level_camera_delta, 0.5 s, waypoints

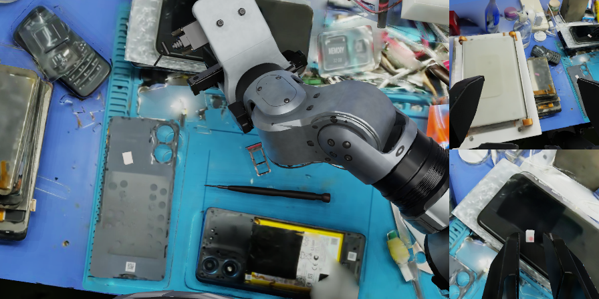R 5 790 177, -33 76 56, 88 4 46, 19. L -293 588 11, 29 58 76, 94 -2 -34, 82. Camera 860, 1 100 9, 100 -1 0

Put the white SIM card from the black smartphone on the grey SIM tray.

R499517499501502500501
